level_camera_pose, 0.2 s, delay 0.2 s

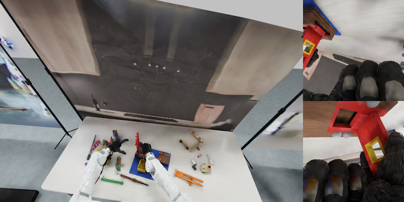R -90 1186 590, -80 57 21, -25 1 -97, 42, tips -12 -112 187, -13 -170 185, -4 -125 121, 9 -127 110, 20 -126 100. L -225 1184 593, 83 55 -5, 5 1 100, 94, tips -38 82 190, -36 203 190, 1 125 124, 13 124 111, 23 124 101. Camera 1274, 1 71 71, 100 -1 0
R477796398420557521475501403042t500500500i500500500m500500500r500500500l500500500 L444796398583555495505501600094t500500500i500500500m500500500r500500500l500500500

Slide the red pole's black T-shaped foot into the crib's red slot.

R478796397420557521475501403000t500499500i500499500
